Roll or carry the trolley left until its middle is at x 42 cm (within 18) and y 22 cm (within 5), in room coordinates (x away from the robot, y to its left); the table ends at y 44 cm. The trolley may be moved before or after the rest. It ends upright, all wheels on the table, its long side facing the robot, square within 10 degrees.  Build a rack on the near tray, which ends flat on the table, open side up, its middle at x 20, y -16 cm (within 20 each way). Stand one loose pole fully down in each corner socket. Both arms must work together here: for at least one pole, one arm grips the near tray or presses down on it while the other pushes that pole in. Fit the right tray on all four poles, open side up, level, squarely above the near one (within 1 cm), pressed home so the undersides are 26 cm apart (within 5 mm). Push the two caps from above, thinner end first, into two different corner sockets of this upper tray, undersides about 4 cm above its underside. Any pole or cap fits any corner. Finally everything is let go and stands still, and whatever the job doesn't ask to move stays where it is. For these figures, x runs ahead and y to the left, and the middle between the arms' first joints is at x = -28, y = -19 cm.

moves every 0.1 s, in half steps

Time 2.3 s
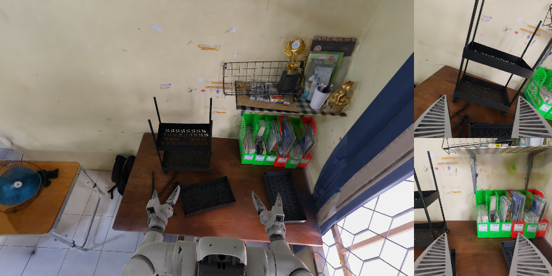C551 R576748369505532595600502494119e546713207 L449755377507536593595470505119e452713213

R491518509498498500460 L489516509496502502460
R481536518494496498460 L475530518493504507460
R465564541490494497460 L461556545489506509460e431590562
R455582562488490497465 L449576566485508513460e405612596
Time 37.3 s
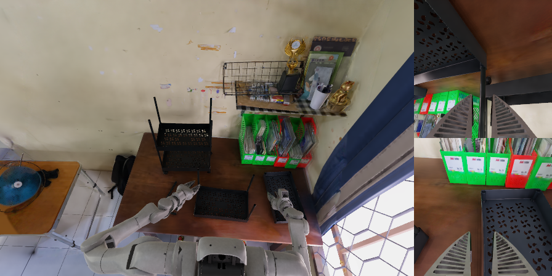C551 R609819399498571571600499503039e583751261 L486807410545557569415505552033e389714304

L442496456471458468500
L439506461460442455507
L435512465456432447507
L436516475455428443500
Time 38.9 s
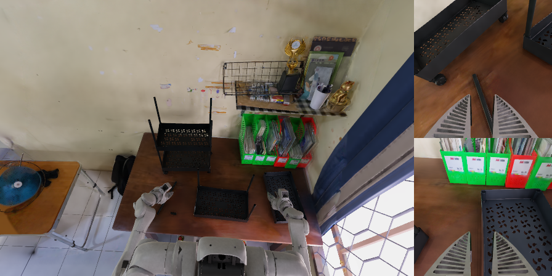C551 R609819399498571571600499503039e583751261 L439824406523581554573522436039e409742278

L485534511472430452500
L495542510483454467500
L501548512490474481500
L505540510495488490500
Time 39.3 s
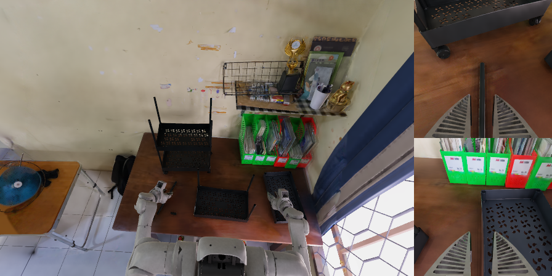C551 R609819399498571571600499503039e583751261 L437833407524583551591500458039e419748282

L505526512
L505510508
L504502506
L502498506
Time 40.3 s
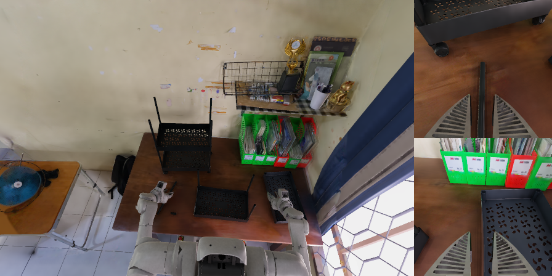C551 R609819399498571571600499503039e583751261 L438836408524582551591499460039e421749283

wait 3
L500510500
L498520498500502500500
L498520498
L498514500
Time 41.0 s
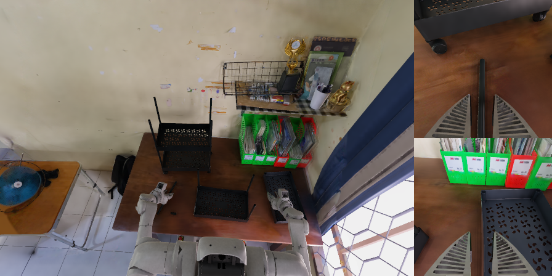C551 R609819399498571571600499503039e583751261 L438839408525582551591499459039e421749283

L498506502500500502460
L500502500500500500460
L502502500500500500480
L502502500500500500490
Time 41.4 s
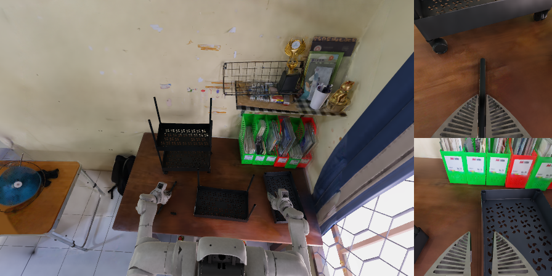C551 R609819399498571571600499503039e583751261 L438839408524582551591499459010e421748283

L502502500500500500490
L500502498500500500490
L499478492502504502490
L499454486502506504490
L504440474512530519490
L509438465523552534490
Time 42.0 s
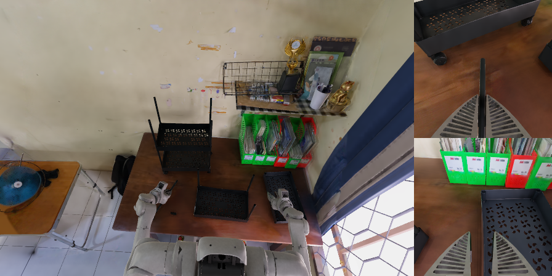C551 R609819399498571571600499503039e583751261 L439829406525580554584509447010e416745278

L522442452530570546490
L528444448534576551490
L534450445535578555490
L538454443535578557490
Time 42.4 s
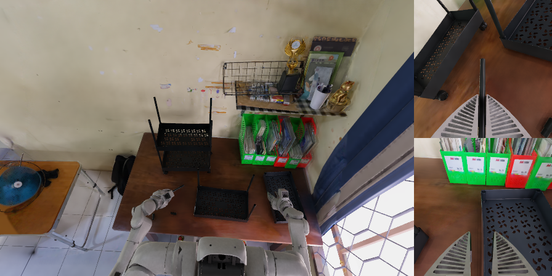C551 R609819399498571571600499503039e583751261 L444816399526575560539549422010e402733266

L544456442535576559490
L548460442535574561490
L556464441535572561490
L558466441535570561490
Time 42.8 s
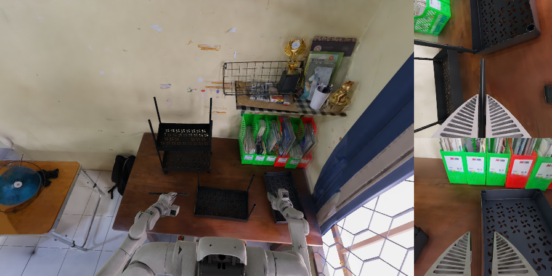C551 R609819399498571571600499503039e583751261 L453806392526569567473572436010e390717264

L561470441535570563490
L563472441533570564490e461428537
L566474443533568564490e466436547
L568476446535568563490
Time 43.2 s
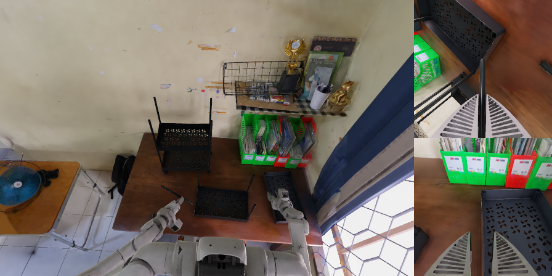C551 R609819399498571571600499503039e583751261 L465798382528564572421558480010e383705270

L566476449535568563490
L566478451535570563490
L562486453535566557490
L557492457532560552490e498488524
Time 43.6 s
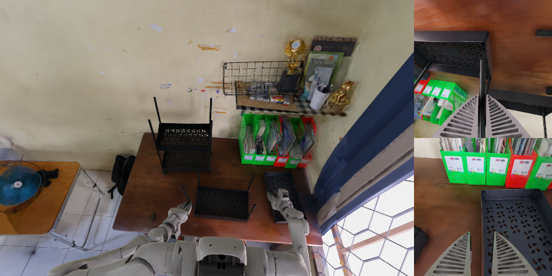C551 R609819399498571571600499503039e583751261 L478794374536558573407518532010e380698281

L542508469523542536490e504514496
L526522478516526523490
L512524497509514511490
L502526506504504506490
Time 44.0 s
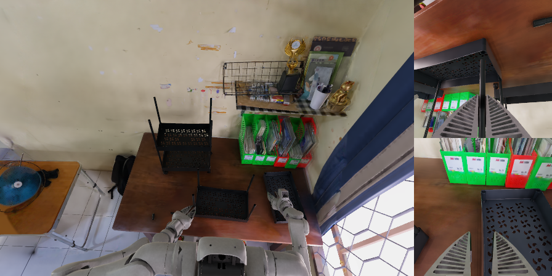C551 R609819399498571571600499503039e583751261 L484799369540558571412501548010e381701280

L501514508e506526477
L501500508e504514480
L500496504
hold
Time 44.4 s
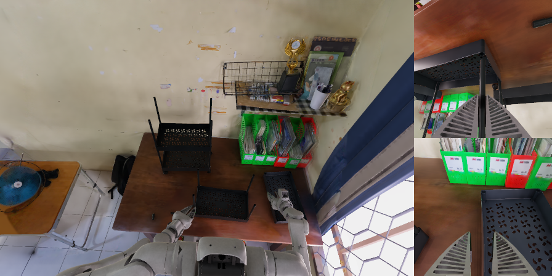C551 R609819399498571571600499503039e583751261 L483800370539557572412500548010e382704278

hold
hold
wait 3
L500502500
L500506500
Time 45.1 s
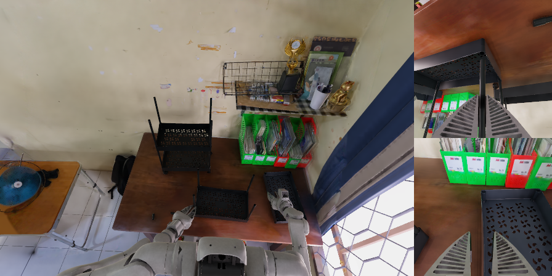C551 R609819399498571571600499503039e583751261 L484800370539557572412500548010e382704278

L500512500
L500516500
L500518502
L500518504
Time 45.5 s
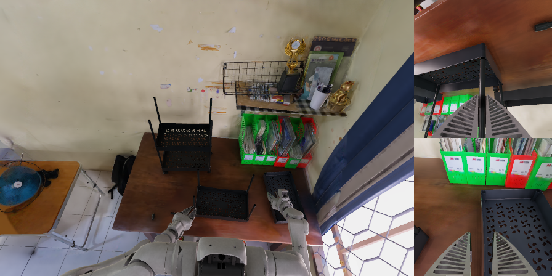C551 R609819399498571571600499503039e583751261 L484803369539557572412499548010e383706277

L500514506
L498510504
L500504504
hold
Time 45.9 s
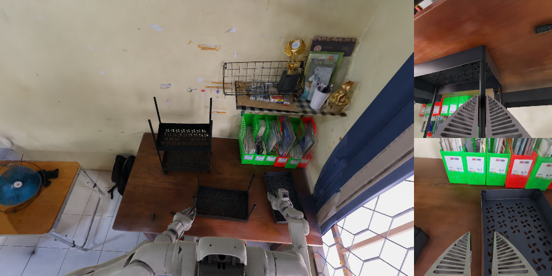C551 R609819399498571571600499503039e583751261 L484805370539557572412500548010e384708277

hold
hold
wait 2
R498510502 L500502500500500500508
R498518504 L500504500
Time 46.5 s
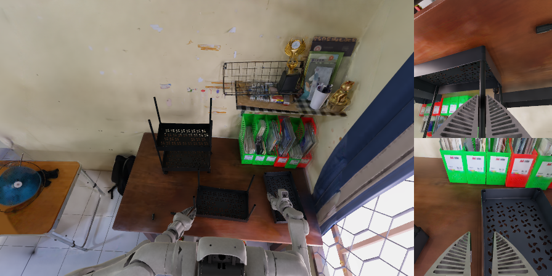C551 R609820399498571571600500503039e582751262 L484805370539557572412499548010e384709277

R499536510500498500500 L500512500
R501550516 L500520500
R501554512 L498518502
R501548510 L498512504
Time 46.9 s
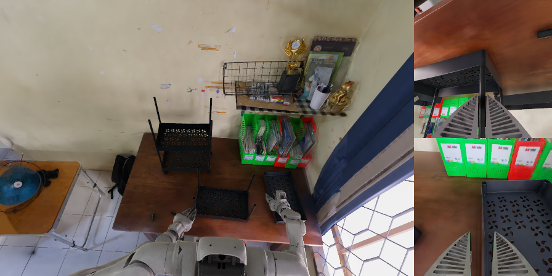C551 R609830401497571571600500504039e582752264 L484808370539557572412499548010e385711276

R498534506 L500506502
R498522504
R500510504 L500502500500500500524
R500504502 L498502500500500500524
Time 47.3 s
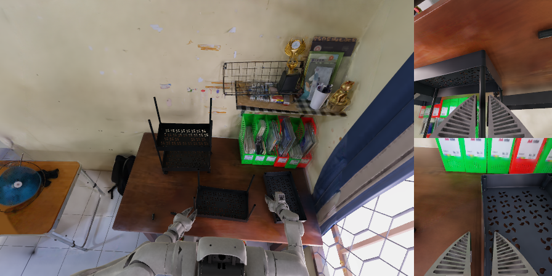C551 R609834401497571571600500504039e581752265 L484809370539557572412499548025e385711276

L500502500500500500514
hold
hold
hold
hold
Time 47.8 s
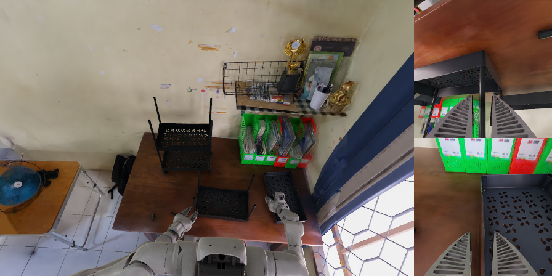C551 R609834401497571571600500504039e581752265 L484809370539557572412499548032e385710276

L488488481500500498517
L477476464500500498517
L462466455493492489510
L454462457486482481500
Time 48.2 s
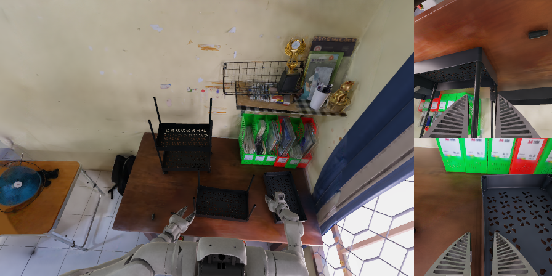C551 R609834401497571571600500504039e581752265 L478802367539555574410504544049e382702274

L442454483479468462500e486432455
L432448503472456446500e492442428
L424444522471446436500
L426444532473444434500
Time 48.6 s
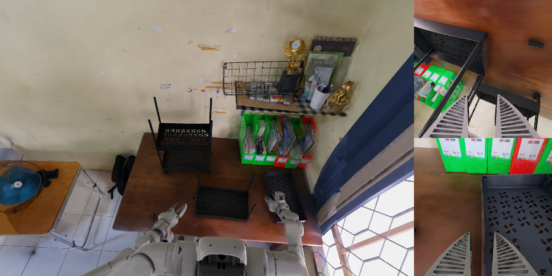C551 R609834401497571571600500504039e581752265 L464790372536553576411545511049e380691264

L428434550476446432500
L432428558480448429500
L439426559482452427500
L443422565484454427500
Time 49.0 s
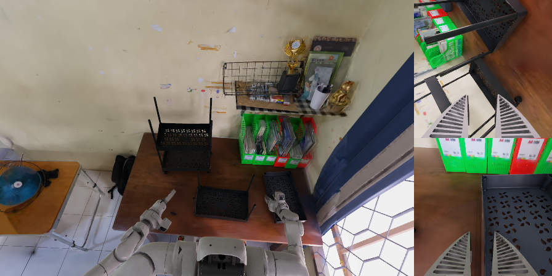C551 R609834401497571571600500504039e581752265 L449776384533547582447581475049e382688253

L448418572488458427500
L452416576490458425500
L452414580492460424500
L454414582492460424500
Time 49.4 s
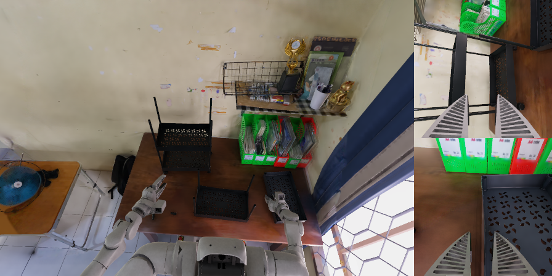C551 R609834401497571571600500504039e581752265 L440761398531537588506591459049e385695249

L455414586492462422500
L455412590492462422500
L457412592492462420500
L461414591494462420500
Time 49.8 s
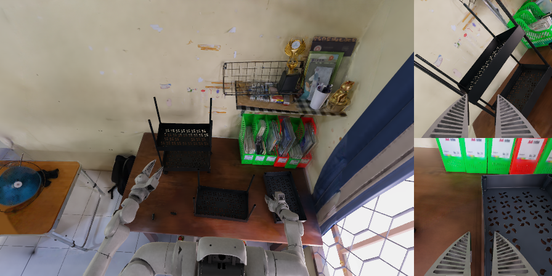C551 R609834401497571571600500504039e581752265 L431747414525529593564567462049e390709252

L465418593494460420500
L465420595493460418500
L470424601496464422500
L473428609498466426500
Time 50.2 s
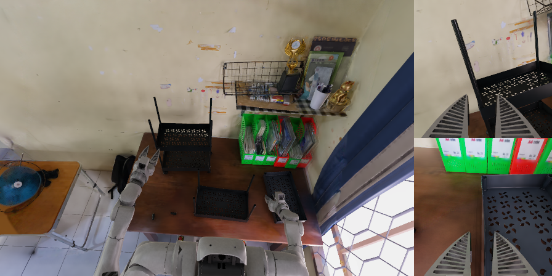C551 R609834401497571571600500504039e581752265 L425736433513524596597519482049e398729267

L483452610500476448500
L497472609502486470500
L501488586503494486500
L503494562504498494500
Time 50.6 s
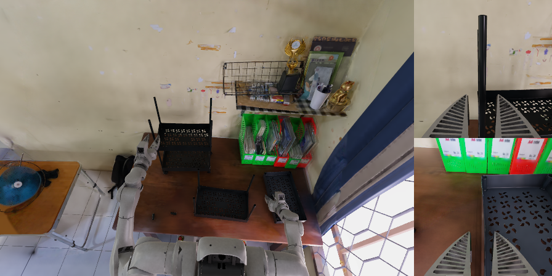C551 R609834401497571571600500504039e581752265 L424733451509522597600500491049e405739288

L501496532
L501494512e493492509
L500494502e490492501
hold
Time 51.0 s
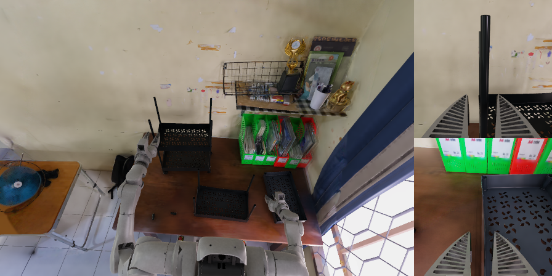C551 R609834401497571571600500504039e581752265 L423732454508521597600500492049e405738291

L504502498
L504502500
L504500500
hold
hold
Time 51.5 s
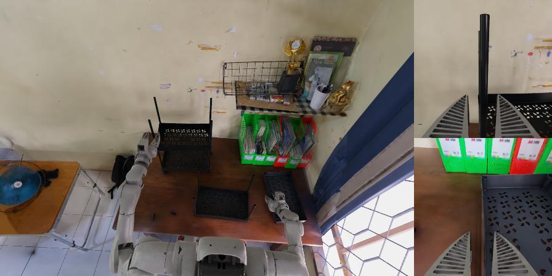C551 R609834401497571571600500504039e581752265 L424732454508521597600499492049e404738290

hold
hold
R500500500500500500461 L500500500500500500460
R500500500500500500461 L500500500500500500460
R500500500500500500480 L500500500500500500469
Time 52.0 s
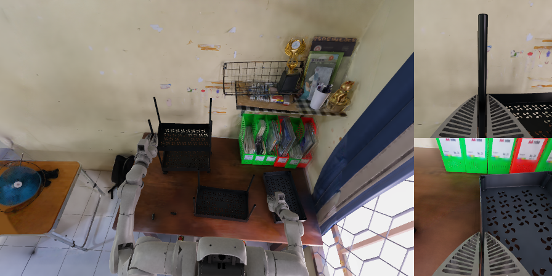C551 R609834401497571571600500504004e581752265 L424732454508521597600499492013e404738290

L500500500500500500487
L500500500500500500487
L500500500500500500487
R500478500 L484500501
R500456500 L468500505
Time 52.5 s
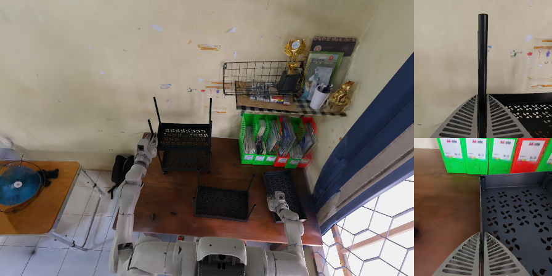C551 R608831402497571571600500505004e581752265 L422732454509521597600499491013e403737290

R502416498 L433500509500502500490
R502392494 L413500513
R497376492500494500496 L397500516500504502490
R491374489500490500496 L397500516500506500490
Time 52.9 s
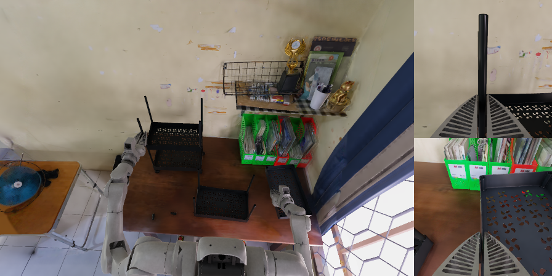C551 R608809401496570571600500506004e586750264 L406732456512521597599499488013e398732290

R482374479500482500496 L389500519498504500490
R474376474498476500496 L389500521498504502490
R469384468498470498496 L403500518
R467386467500466496496 L411500513
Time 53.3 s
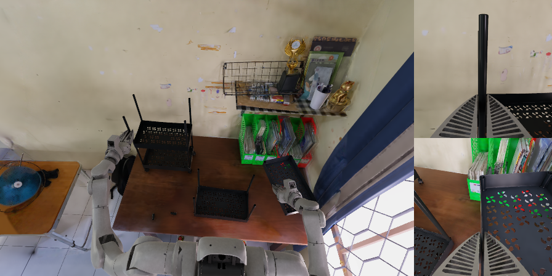C551 R603784397483570569597500524004e599745265 L388732460516521596599499484013e392724293

R463390465500466496496 L437500509
R459392467498466498496 L452500508
R451396470498464498496e585428511 L474500504
R448396472500464496496e581422514 L488500503
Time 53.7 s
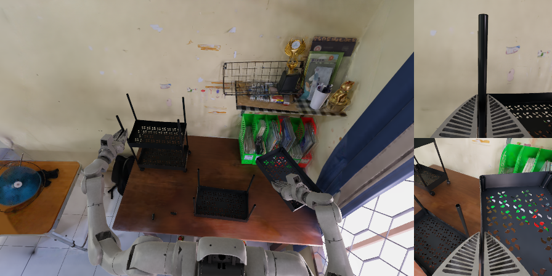C551 R594762391467570563589500546004e615733267 L380732461515521597599499485013e390722295

R435406471502462496496
R425416470502460496496
R413434469500460498496
R405444469500460498496
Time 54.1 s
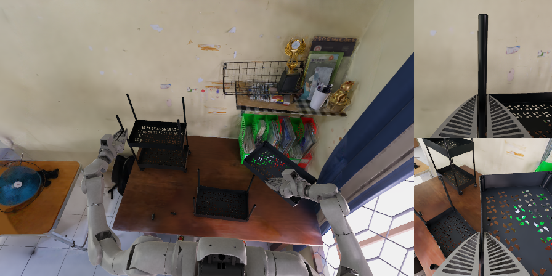C551 R578747385452571552573499568004e625721271 L380732461515522597599499485013e390721295

R395460466502458498496e530450524
R391474465502458498496e526452520
R390494459502458498496
R392498458502460498496
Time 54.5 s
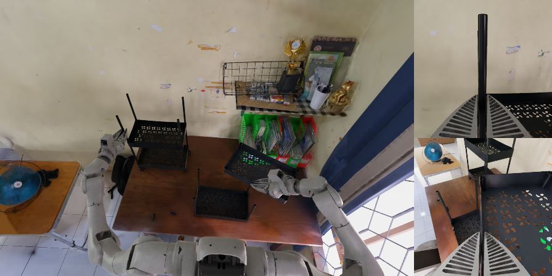C551 R556744377440571537551499586004e629714276 L380732461515522597599500485013e390721295

R388504457502460500496
R391508461502460500496
R393512462504462500496
R399514466506464498496e499494560
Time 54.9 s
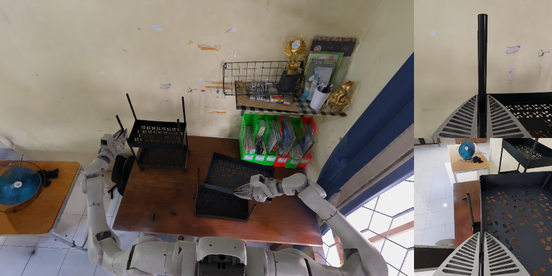C551 R534750367432571518526501597004e631709283 L380732461514522597599500485013e390721295

R418518472506470498496e487522557
R435512491508476499496
R464520499506486502496
R484522505506494502496
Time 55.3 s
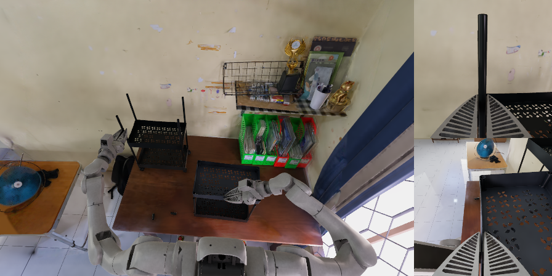C551 R523755364430571511512497599004e629713291 L380732461514522597599500485013e390721295

R496518502e488526495
R498510496e490522499
R498500496
R500500496
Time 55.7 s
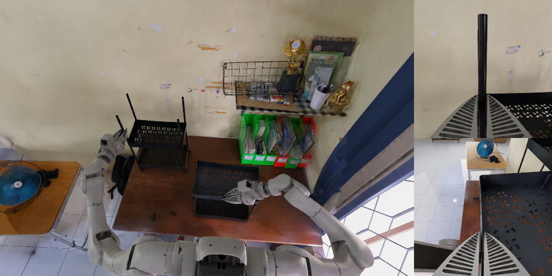C551 R522757364430571511512497599004e627716290 L380732461514522597599500485013e390721295

hold
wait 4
L500500500500502500537
L500500500500502500537
L500500500500500500530
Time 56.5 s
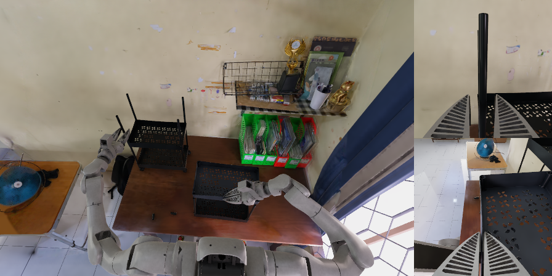C551 R523757364430571511512497599004e627716290 L380732461515522596599500485045e390721295

L500498500502500500507
hold
hold
L500504498
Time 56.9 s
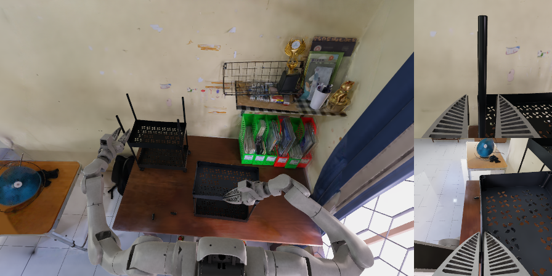C551 R523757364430571511512497599004e627716290 L380732461515521597599500485049e390721295

hold
R498504500 L496498476
R498506500498500500496 L492492452
R498512502494500500496 L502506428496506500500
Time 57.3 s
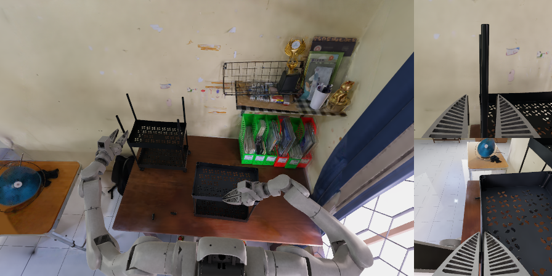C551 R522758363430571509512499599004e627716290 L378730455515521597599501484049e390721290

R499514508494502500496 L511522413492512503500
R501514514496502500496e487520511 L529554409487524511494
R501518512496502500496e487520509 L547580410481536516494
R499520508 L553596413480542522500
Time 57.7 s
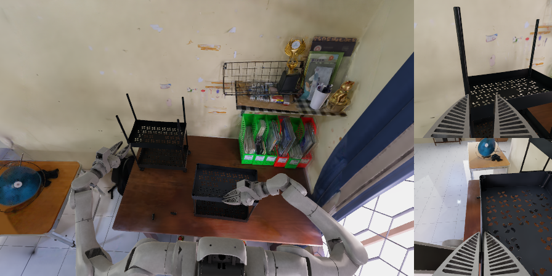C551 R521761364429570506513503599004e625719292 L386741437531531590594506465043e387717279

R501520508 L556600417480546524500
R500516506 L562602421478548524500
R500516504 L562598425478546524500
R502510504 L566594424478546524500
